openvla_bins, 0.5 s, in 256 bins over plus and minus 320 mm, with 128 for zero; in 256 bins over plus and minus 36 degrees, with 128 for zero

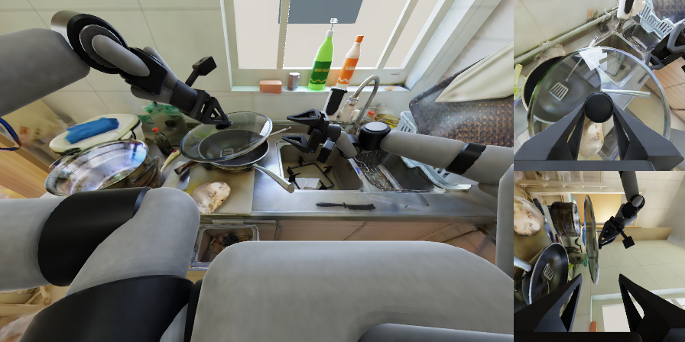R 91 -122 414, -99 -16 3, 8 -69 -72, 59. L -107 -152 419, 59 17 79, 69 41 -60, 42. Base. Camera 501, 0 -70 -72

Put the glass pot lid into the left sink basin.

128 128 128 128 127 128 171 128 127 128 129 129 127 91 128 128 128
